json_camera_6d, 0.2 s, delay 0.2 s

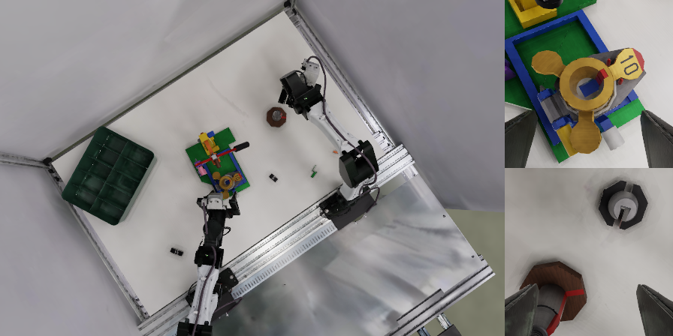R 157 -247 1345, 7 -37 92, 95 29 5, 75. L -101 90 1291, 11 -89 45, 98 3 -17, 76. Camera 1425, 0 -8 -100
{"right": {"position": [0.157, -0.247, 1.345], "rotation": [0.290, -0.879, -0.378, 0.954, 0.295, 0.048], "gripper": 0.075}, "left": {"position": [-0.101, 0.090, 1.291], "rotation": [-0.138, -0.464, -0.875, 0.984, 0.034, -0.174], "gripper": 0.076}}

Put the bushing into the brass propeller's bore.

{"right": {"position": [0.188, -0.265, 1.362], "rotation": [0.416, -0.800, -0.433, 0.880, 0.473, -0.029], "gripper": 0.076}, "left": {"position": [-0.101, 0.090, 1.291], "rotation": [-0.138, -0.465, -0.875, 0.984, 0.034, -0.173], "gripper": 0.078}}
